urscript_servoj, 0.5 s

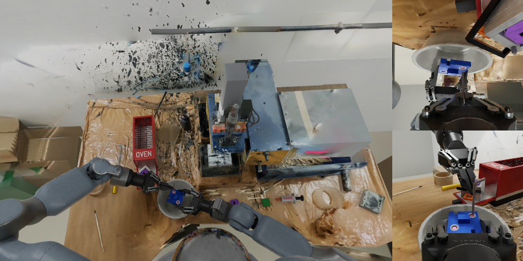R joints -57 46 -20 119 24 -17 -9, 326 86 70, 39 83 -40, 90 -43 -1, 60. L joints 147 27 -80 -96 119 24 -52, 351 102 122, -15 -89 -43, 99 -17 0, 4. Camera 48 24 1187, 47 -3 -88, -5 -100 1
servoj([-0.9876, 0.8110, -0.3522, 2.0713, 0.4260, -0.2970, -0.1655]) # right
rq_move(107) # right
servoj([2.5693, 0.4686, -1.4035, -1.6689, 2.0796, 0.4247, -0.9082]) # left
rq_move(246) # left

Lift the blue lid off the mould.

rq_move(210) # right
servoj([2.6066, 0.4671, -1.4273, -1.6563, 2.0923, 0.4304, -0.9051]) # left
rq_move(255) # left
